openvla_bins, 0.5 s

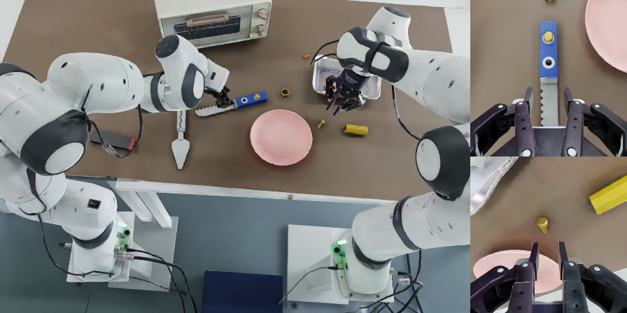R 307 -149 1193, -27 60 76, 71 66 -27, 24. L -23 -191 1217, 41 23 88, 27 89 -36, 43. Camera 1111, 2 -38 -92

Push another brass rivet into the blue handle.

129 128 129 124 124 129 68 128 128 128 128 128 128 127
